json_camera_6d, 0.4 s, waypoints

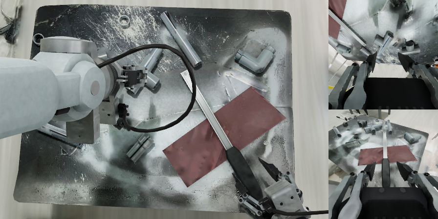R 163 116 765, -37 -54 76, 88 -47 9, 57. L -72 -74 791, 20 -15 97, -98 -9 19, 58. Camera 846, -1 -21 -98
{"right": {"position": [0.163, 0.116, 0.765], "rotation": [-0.308, -0.698, -0.646, 0.876, -0.474, 0.095], "gripper": 0.057}, "left": {"position": [-0.072, -0.074, 0.791], "rotation": [-0.062, 0.984, 0.168, -0.978, -0.094, 0.188], "gripper": 0.058}}

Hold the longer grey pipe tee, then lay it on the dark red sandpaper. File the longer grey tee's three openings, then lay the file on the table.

{"right": {"position": [0.163, 0.116, 0.765], "rotation": [-0.307, -0.698, -0.647, 0.876, -0.473, 0.094], "gripper": 0.056}, "left": {"position": [-0.044, -0.104, 0.811], "rotation": [-0.498, 0.850, 0.169, -0.844, -0.520, 0.130], "gripper": 0.056}}
